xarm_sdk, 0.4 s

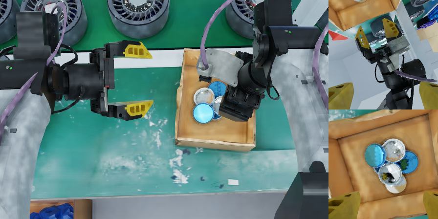R 302 -142 115, 9 24 -97, 94 -34 0, 68. L 287 25 233, 16 -91 -39, 92 -1 39, 70. Camera 52 0 816, 30 -1 -96, -3 -100 0
right.set_servo_cartesian([302.0, -142.4, 115.4, 180.0, -14.8, 70.1])
right.set_gripper_position(616)
left.set_servo_cartesian([286.6, 24.7, 233.2, 134.8, 56.2, 49.4])
left.set_gripper_position(632)

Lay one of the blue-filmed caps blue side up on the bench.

right.set_servo_cartesian([299.9, -144.9, 80.0, 179.8, -7.7, 70.0])
right.set_gripper_position(623)
left.set_servo_cartesian([286.7, 24.7, 233.3, 134.7, 56.2, 49.3])
left.set_gripper_position(627)
